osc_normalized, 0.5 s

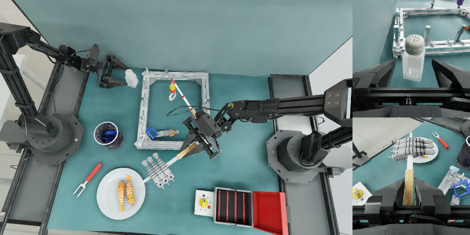R -47 -39 148, -61 69 -40, 75 66 -2, 15. L 294 236 58, -4 -97 -25, -100 4 2, 68. Camera -175 -21 802, 36 2 -93, 7 -100 1

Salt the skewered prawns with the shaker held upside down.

[0.000, 0.000, 0.000, 0.000, 0.000, 0.000, 1.00, -0.004, -0.079, -0.021, 0.000, 0.000, 0.000, -0.91]
